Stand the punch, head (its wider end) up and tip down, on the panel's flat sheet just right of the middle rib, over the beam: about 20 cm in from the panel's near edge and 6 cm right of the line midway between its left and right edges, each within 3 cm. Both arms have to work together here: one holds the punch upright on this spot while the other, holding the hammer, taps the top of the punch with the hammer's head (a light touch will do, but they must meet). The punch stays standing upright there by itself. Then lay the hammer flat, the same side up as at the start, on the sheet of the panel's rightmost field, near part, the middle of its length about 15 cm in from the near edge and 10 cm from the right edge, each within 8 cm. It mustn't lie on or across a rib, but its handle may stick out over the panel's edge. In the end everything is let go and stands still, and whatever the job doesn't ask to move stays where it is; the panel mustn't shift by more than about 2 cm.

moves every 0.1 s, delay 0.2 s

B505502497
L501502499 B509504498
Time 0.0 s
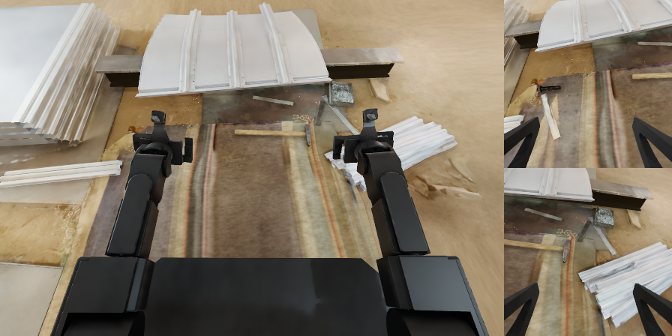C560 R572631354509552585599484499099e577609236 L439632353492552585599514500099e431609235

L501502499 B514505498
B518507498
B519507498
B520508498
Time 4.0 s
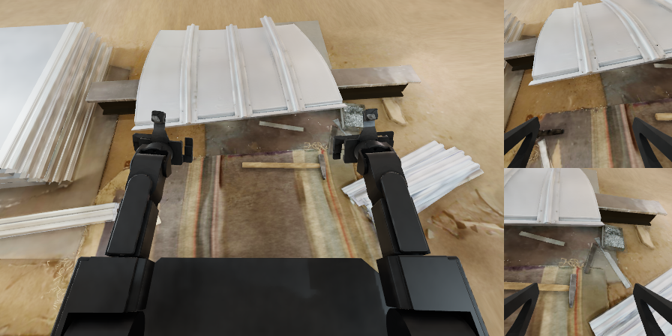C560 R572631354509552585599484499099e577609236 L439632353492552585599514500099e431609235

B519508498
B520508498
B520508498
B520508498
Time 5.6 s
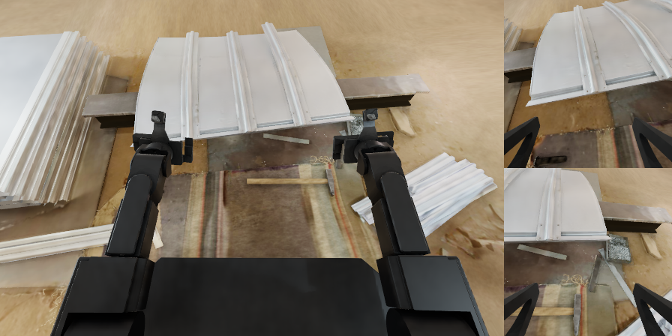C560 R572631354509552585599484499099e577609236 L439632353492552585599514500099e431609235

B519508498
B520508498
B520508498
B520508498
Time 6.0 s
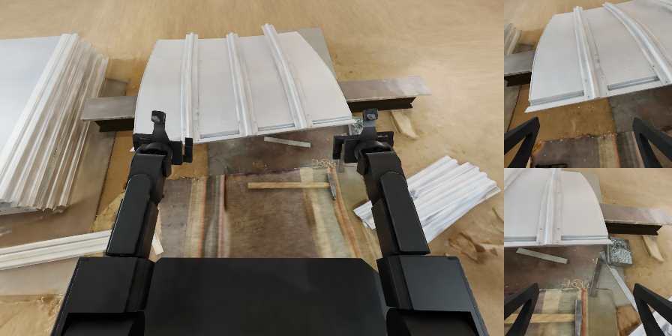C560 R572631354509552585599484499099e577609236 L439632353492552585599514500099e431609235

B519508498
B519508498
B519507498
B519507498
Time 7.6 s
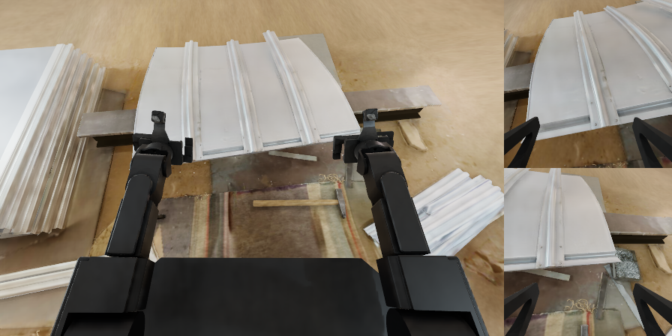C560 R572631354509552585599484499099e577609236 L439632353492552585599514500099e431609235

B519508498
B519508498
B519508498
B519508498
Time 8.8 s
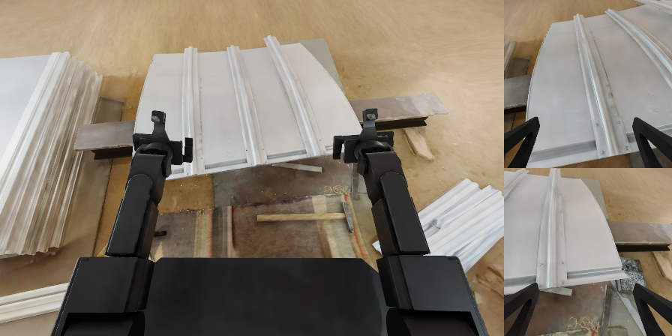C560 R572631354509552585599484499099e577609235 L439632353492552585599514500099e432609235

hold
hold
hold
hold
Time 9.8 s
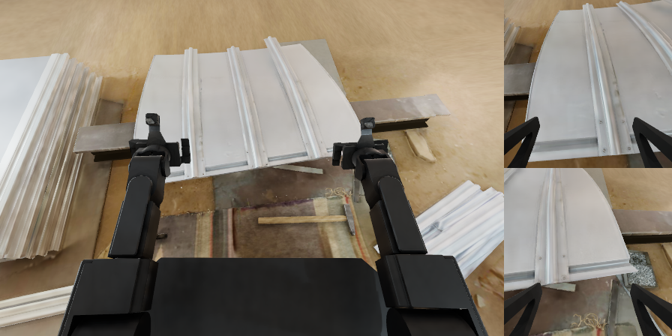C560 R574643352508558581600491497091e576609236 L435636349486559579599506513097e436610234

R501534499489510514495 L491520480492485488500
R501533498490512513493 L491520479492485488494
R501533496490513512500 L492521479492485488500
R498531495490514511493 L492521478492484488494
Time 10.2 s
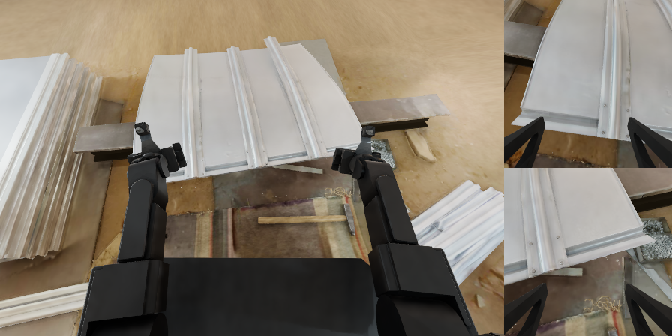C560 R576656350507571570598506484080e572609240 L431643343481570569594492534087e443612232

R497528494490515511495 L492522478492484488500e507501497
R494525493491515511493 L493523479491485488494e503500499
R494523493492516510500 L492523479491486490500
R493522491492516509494 L491522480492485489494
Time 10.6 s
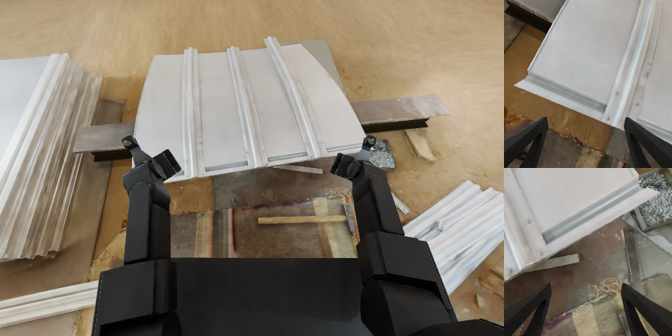C560 R577666347511581558591515462071e567610244 L428650335479580557582482555080e447612231

R492521490492516509500 L492522479491484488500
R491519489493517508494 L494521482492485488494e501500505
R490517489493517508500 L493518485493485488500e497499507
R487516488493516508500e488498510 L490518484492486490493
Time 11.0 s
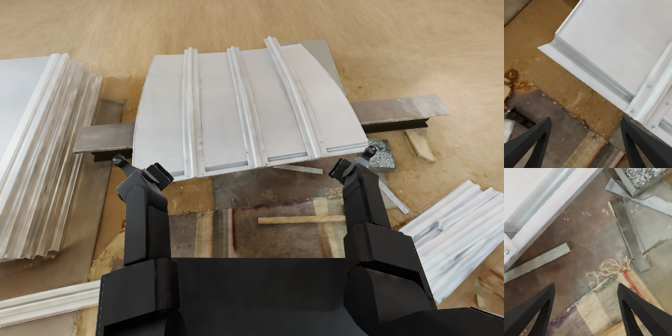C560 R578675342515588546578518440064e561610248 L424659325482589542563477574072e449612231

R488514488493517507500e490498510 L487518484492484490500
R490513487493516505500 L488519484492484489494
R484512488494516506500 L491520484493484489500e493499508
R481511485494517506500 L490521482492484489500e490499507
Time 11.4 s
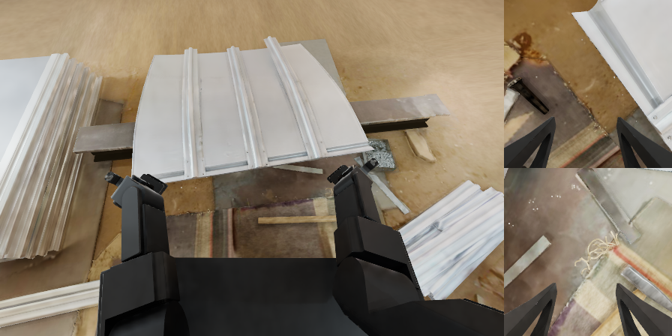C560 R577681335519593531556515419062e555609251 L421667317491596527540479589063e449612234

R483511483494517506500 L486521481491486491500
R484510483494517506500 L484520482492484490500
R484508483494518505500e490497507 L487521482492484489500
R483506484494517505500e491497506 L487521482492485490500
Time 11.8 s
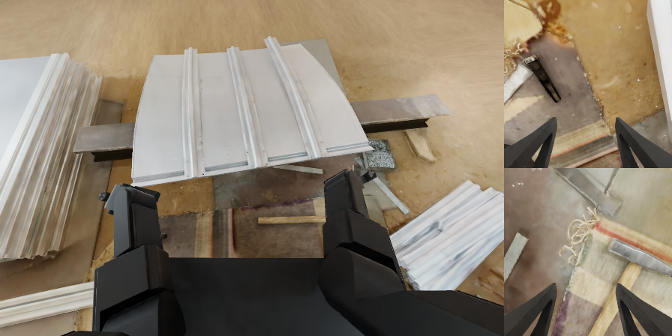C560 R573684328521596519537510408062e550608253 L418674310499599516520484597062e447612236

R485504485494512503500 L488519484493486492500
R485503491497510503500 L491514489495490494500
R484503492498508503500 L495511493496493494500
R486503490497507503500 L494509495496493495500
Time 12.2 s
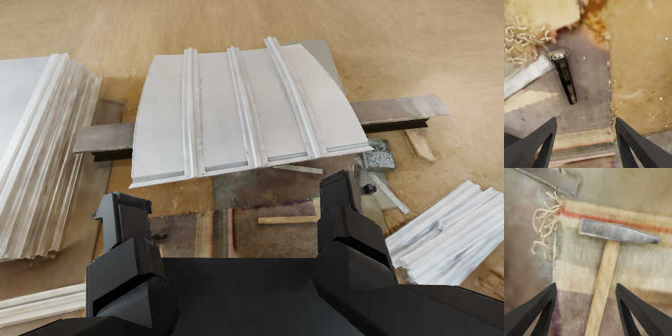C560 R570687320520598507515504401062e546608254 L415682302509599507500493600062e444611240

R487502492498506503500e499501498 L493507496497494497500
R489501495499505502500e501501497 L495505497498496497500
R496499496499501499500 L497505497499496497500
R497501492499503500500 L495504498499496498500
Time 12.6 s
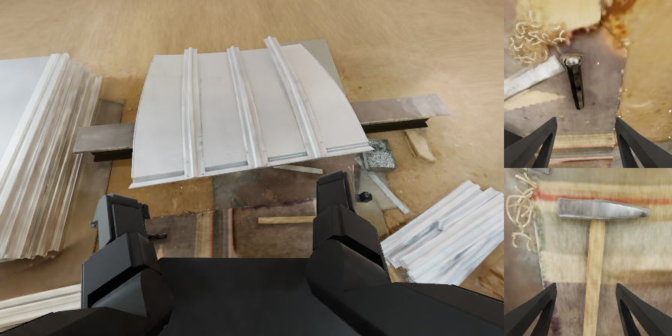C560 R565687318517598503508502400062e545607254 L413685300512599504494497600062e443610241

R497502491499504500500 L495503499499496498500
R493503490499505502500 L495503499499496498500
R490504492499503503500e501502495 L496503500499497498500
R492503494e503502496 L497501501
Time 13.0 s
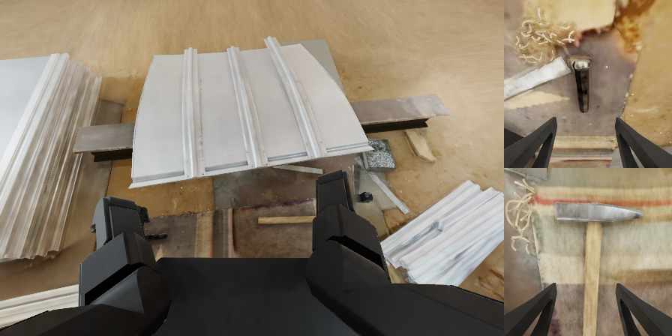C560 R566687316519598501504500400062e545607254 L412687299515599503489499599062e442610242

R500501496 L498499503
R504500498 L498498503
R504499499 L498499503
R503500499 L498499504
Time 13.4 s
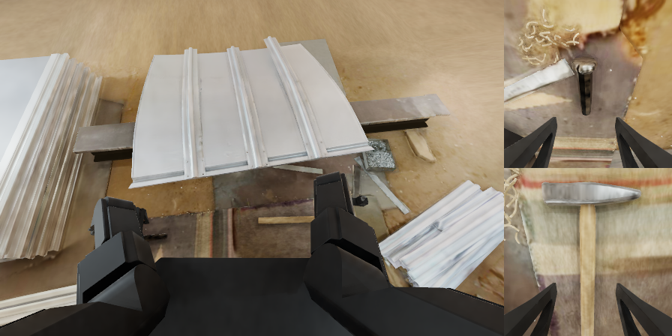C560 R563688315516599500502500400062e544608253 L412687298516599502488500599062e441610242

R504500499 L498498504
R503500498 L498498503
R503500498 L498498503
R503500498 L497499503
R503500498 L498499503
R503500498 L498499503
R503500498 L498498503
R503500499 L498498503
R503500500 L497498503
R503500500 L497498503
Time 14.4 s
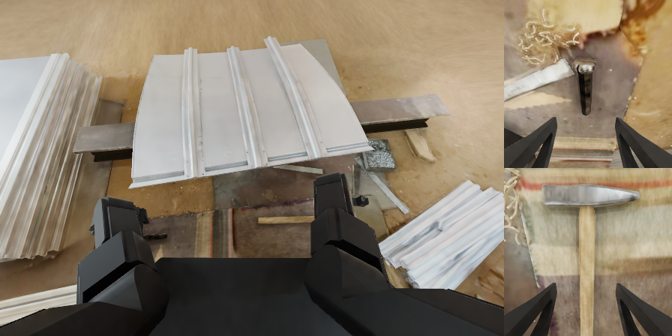C560 R563688314516599500502500400062e545608253 L412687298516599502488500599062e441610243

R511511500500500499494 L496512502500499500491
R520522500500500499494 L495526500500499500491
R516532495498501501489 L498532496499499498491
R508533497498501501493 L502531492498499498500
R494528501498501503500 L504527493498499498500
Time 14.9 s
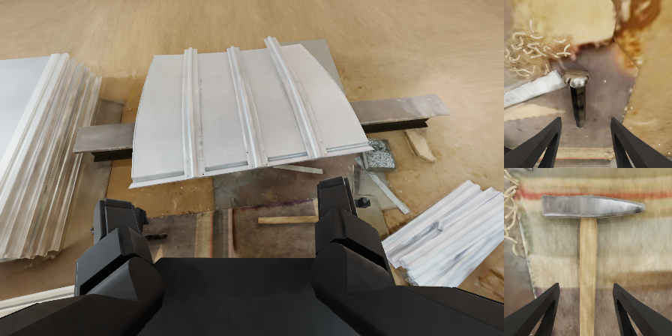C560 R570695314520598502503501400052e548607255 L409694300514599504487497599051e438609246

R490525499497501504500 L506523497498500497500
R494515498498501503500 L505513498
R498506497498501503500 L504505497
R498502499500501502460 L503502498500499499460
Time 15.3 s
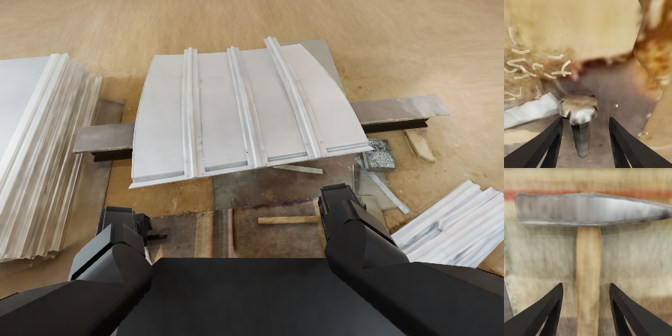C560 R568703315519598501503500400048e554605261 L410703298516599502487500599049e434607250

R499501499499501501460 L502502499500499500460
R499501500500501501465 L502501498500500500466
R498501500501501501483 L503501499500500500480
R498501500500501501483 L502501498500500500480
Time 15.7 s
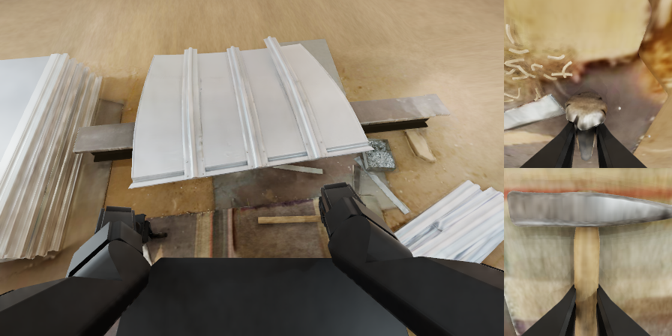C560 R568703315519598500503500400018e555605263 L410703298516599503487499599021e433607250

R498502499500501501483e504500501 L501501498500500500480
R497493499 L501492498
R500483499 L501482499
R502470501502498498490 L497468502502503503490
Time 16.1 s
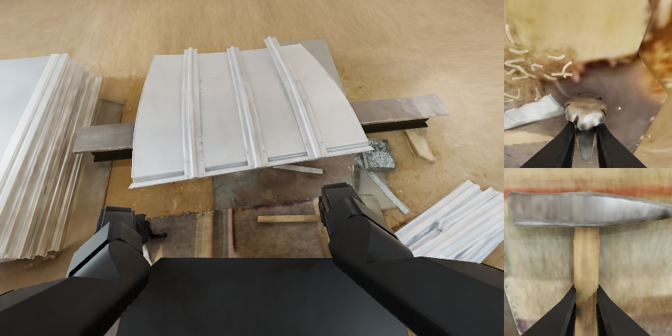C560 R568703314516599499502499400018e554606260 L410702298518598503485500599021e435607249

R498457512504496498490 L501460504503504503490
R500452524509490494490 L508461513508509506490
R507453531512485491490 L515464520513515508490
R509458525510483490490 L524468520514517507490
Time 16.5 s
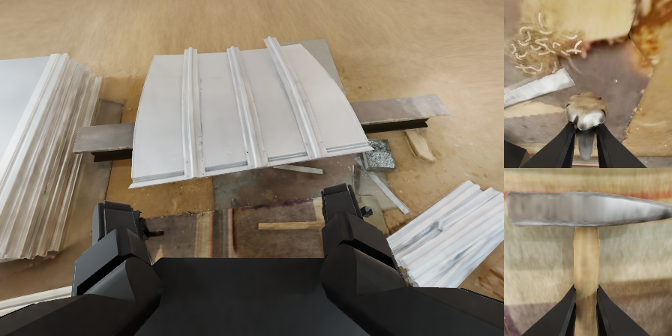C560 R568693310517598497508496400018e552609251 L411689299517599504490498599021e440610242

R506463518509483491490e520504482 L526471517513517506490
R508466514508483490490e526504483 L523473516513516506490
R515465516508482489490 L521473517514516507490
R513464518509483488490 L522475515514516506490
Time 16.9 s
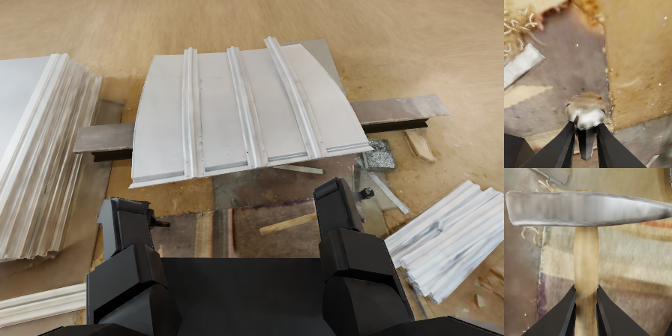C560 R568681315525596512532503405018e555611243 L420679306512598518514480597021e447612234

R506463521510482489490 L524477513513516505490e501501478
R501465519509482490490 L523478512513515505490e497500478
R502467516508482489490 L522478513514516506490
R503469515508483489490 L519478513514515506490
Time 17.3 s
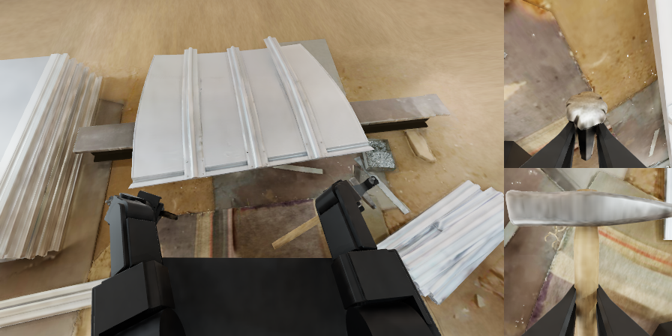C560 R570670318534590526554504416018e564611237 L430671312512594533536465587021e449612227

R502469515509483489490 L521480512514515505490
R499470515508483489490 L522481511514516504490e489498483
R498470515508483489490 L520482509513516504490e485498484
R497471515508483489490 L516483508513516506490
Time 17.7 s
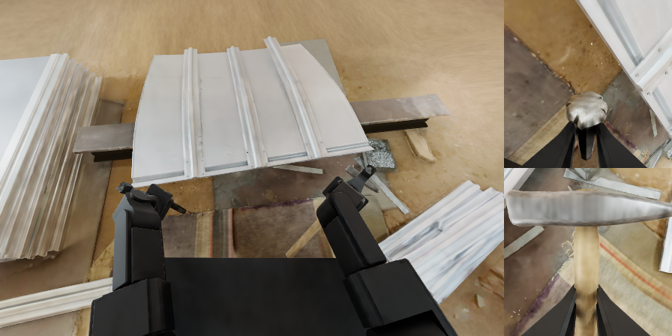C560 R570662321538583541573500431018e571610234 L438664317515587548554452569021e448612221

R498471515509484488490 L515483509514514506490
R496473513508484488490 L519484508514515505490
R495474513508484489490 L519485507514516504490e482497490
R494474513508484489490 L516486506513515505490e479496492
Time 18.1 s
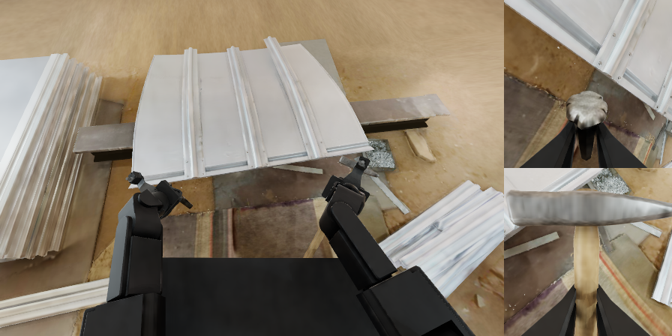C560 R568655324539573556586492450018e578609232 L445659322521578560570446546021e443611217

R496473513509484488490 L515487505513515506490
R494474513509484488490 L518487505513516504490
R494475512508485488490 L519489503513516504490
R493477512508485488490 L515493502512515505490
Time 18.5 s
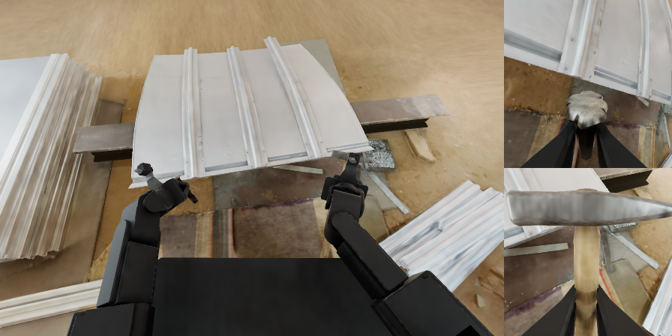C560 R565648328535561571594480472018e586606232 L451652326531565570582444515021e435610216

R492476513509484488490 L515495500511514504490
R493476513509485488490 L515496500512515504490
R493476513509486487490 L515495501513515505490
R492476515510486488490 L514496501512515505490
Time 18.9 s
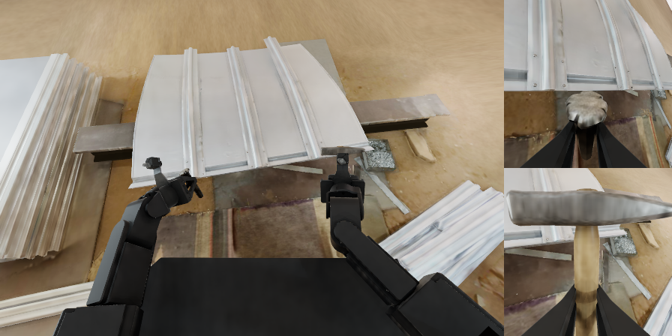C560 R562644329528552581594467489018e591604233 L457648328541554574584447492021e429609216

R491475517510485488490 L515494503512515504490
R494474518510486487490 L514491506513515505490
R495474517511486487490 L513489508514514505490
R495476516511486487490 L513490506514514504490
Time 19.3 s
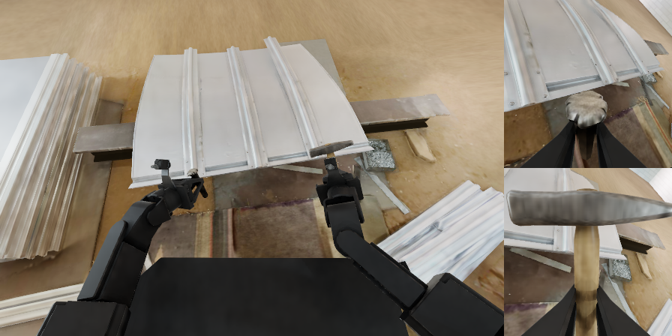C560 R557640331518541589587452505018e597601235 L462647328553544573583457466021e422607219

R495479516510487487490 L514491504514515504490
R496480516510487487490 L513492504514515504490
R496479516510487487490 L512492505513515504490
R498479516510488486490 L512492504513515504490
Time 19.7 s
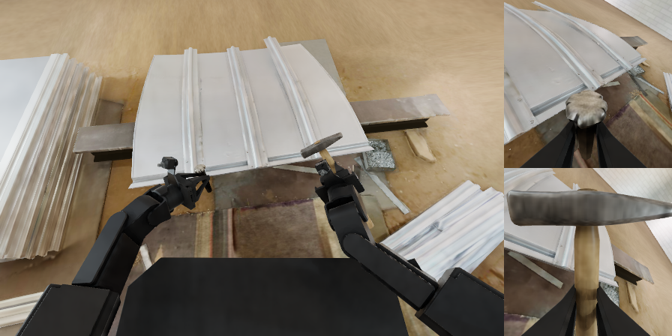C560 R553635334505530595575436516018e602597238 L467643328565532569576471442021e416604226

R498479516511488486490 L513491504514514504490
R497480516511488487490 L512491503514514504490
R498481515511488487490 L513491502513515503490
R500481515511489487490 L508494503508509502490
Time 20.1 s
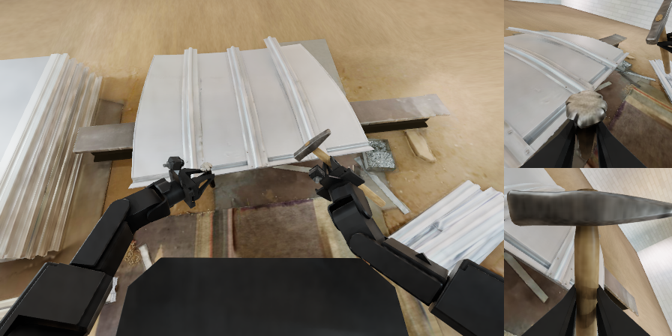C560 R550631336489519598556420521018e607593243 L472641329578523558562490422021e411601234

R501481516511489487490 L503496503502503501490
R501481516511489486490 L502497500
R501480516512489486490 L502497500
R503480515512489487490 L502496501
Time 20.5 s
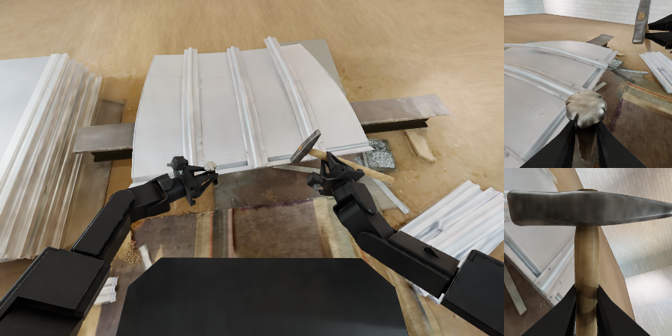C560 R548629338475511596535409520018e610589247 L473640329580523555558494419021e409600238

R504481515512489487490 L502497501
R506481515512490487490 L502497501
R507481516512490487490 L502497501
R506483514509495492490 L502496501
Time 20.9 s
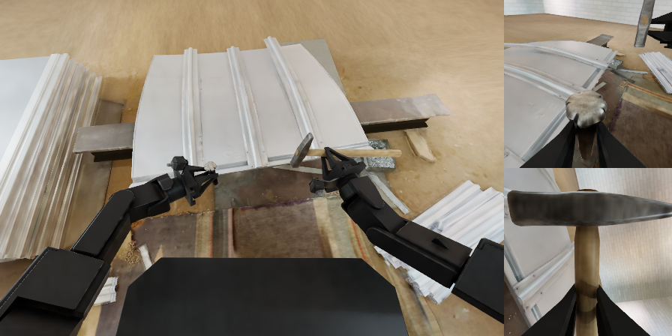C560 R547626340459506591514402512018e613586250 L473640329580523555558494419021e409600238

R508483514507498495490 L502496501
R505482513507496495490 L502496501
R506479514508495494490 L502496501
R509478516509496494490 L502496501
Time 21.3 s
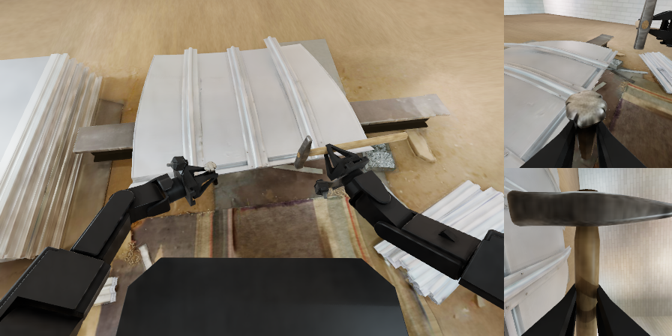C560 R548625341454505589506401508018e615583252 L473640329580523555558494419021e409600238

R507481514507497496490 L502497501
R504485511505499499490 L502496501
R502486509504500500490 L501497501
R502486509504500500490 L501497501
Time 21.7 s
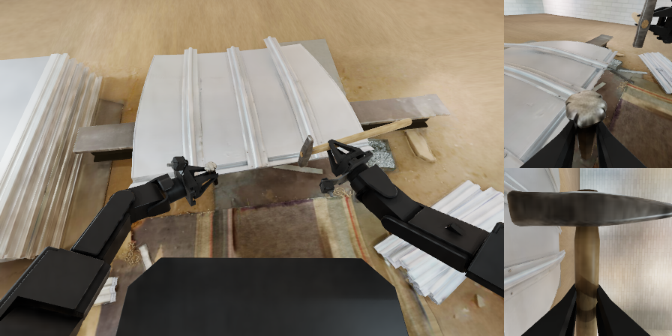C560 R550623342450504587500400504018e617581254 L473640329580523555558494418021e409600238

R502486509504500501490 L501497501
R502486509504501501490 L501497501
R502486510504501501490 L501497501
R501486509504500501490 L501497501
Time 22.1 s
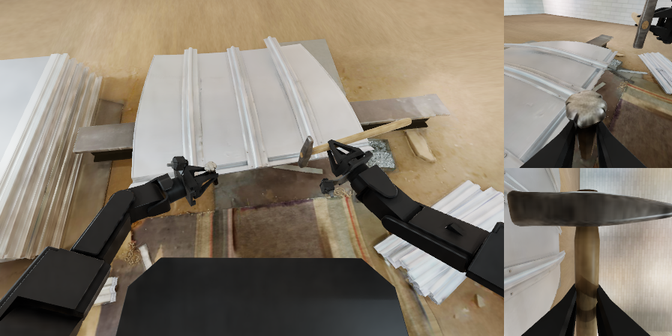C560 R550623342450503586499400504018e617581254 L473640329580522555558494418021e409600238

R501485509504500501490 L501498501
R501485509504501501490
R501485509504501501490
R500485509504500501490
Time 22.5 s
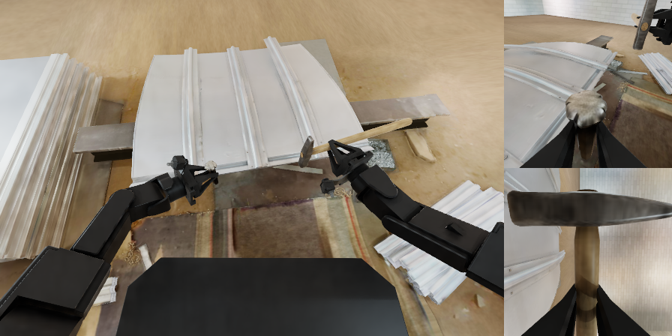C560 R550624342450503587499400504018e617581254 L473640330581522555557495418021e409600238

R500485509504500501490
R500485509504500501490
R500485509504500501490 B505498502
R501485509504500501490 B509496504
R501485509504500501490 B514494505
R501485509504501501490 B517492505
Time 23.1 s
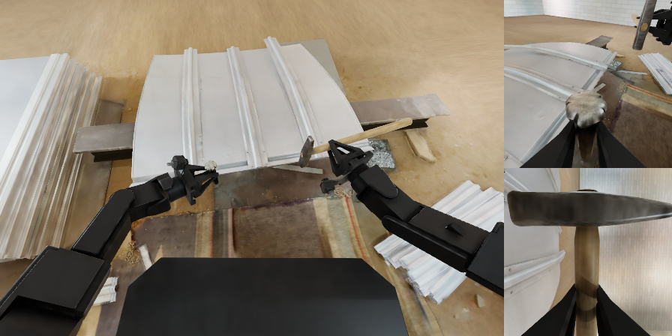C560 R550624342450503587499400504018e617581255 L473640330581522555557495418021e409600239

R501485509504501501490 B518491506
R500485509504500501490 B519491506
R500485509504500501490 B519491507
R501485509504500501490 B519491507
